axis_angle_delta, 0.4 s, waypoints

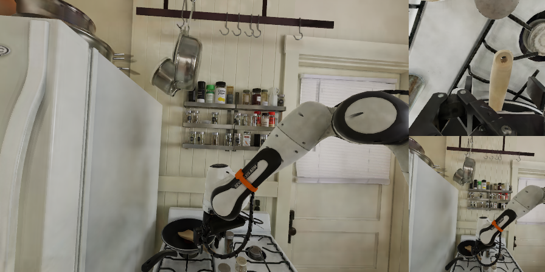R 577 177 128, 13 -1 -99, 9 100 0, 69. Camera 50 568 576, 84 -55 0, -55 -84 5

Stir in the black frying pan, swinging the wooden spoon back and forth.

position: 0.5 -0.3 -1.3; rotation: -0.13 0.58 0.81 1.2; gripper: 2.5
